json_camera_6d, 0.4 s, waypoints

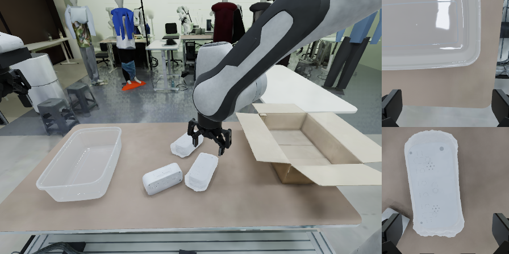R 58 74 609, 1 82 57, 87 28 -41, 85. L -468 -38 478, 0 82 58, 5 57 -82, 85. Camera 556, -1 -83 -56
{"right": {"position": [0.058, 0.074, 0.609], "rotation": [0.493, -0.500, 0.712, 0.870, 0.278, -0.408], "gripper": 0.085}, "left": {"position": [-0.468, -0.038, 0.478], "rotation": [0.999, -0.033, 0.039, 0.051, 0.575, -0.817], "gripper": 0.085}}

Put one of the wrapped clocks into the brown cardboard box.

{"right": {"position": [0.042, 0.123, 0.651], "rotation": [0.434, -0.504, 0.747, 0.901, 0.235, -0.365], "gripper": 0.085}, "left": {"position": [-0.468, -0.038, 0.478], "rotation": [0.999, -0.033, 0.039, 0.051, 0.575, -0.817], "gripper": 0.085}}
